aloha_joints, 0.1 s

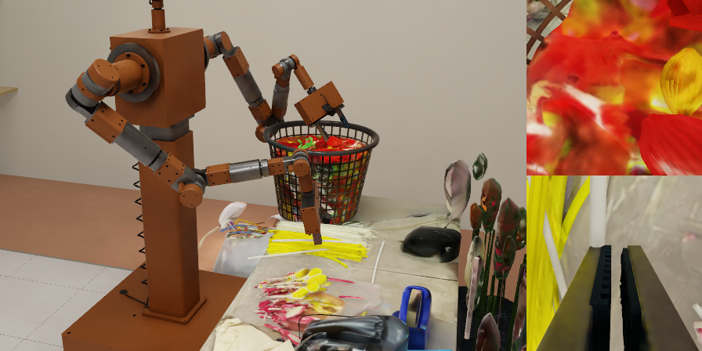R joints 133 -111 -96 -55 -4 89 4, 514 -7 91, 16 18 -97, 25 -96 -14, 4. L joints -111 -70 118 -142 -13 119 0, 469 388 327, 57 -2 -82, -52 -78 -35, 88. Camera 939 -1680 927, -32 88 -34, 94 34 0
[-1.935, -1.218, 2.051, -2.475, -0.230, 2.074, -0.002, 1.00, 2.329, -1.940, -1.681, -0.951, -0.068, 1.549, 0.066, 0.05]

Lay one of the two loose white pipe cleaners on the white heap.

[-1.935, -1.218, 2.051, -2.475, -0.230, 2.074, -0.002, 1.00, 2.337, -1.936, -1.696, -0.964, -0.018, 1.557, 0.090, 0.00]
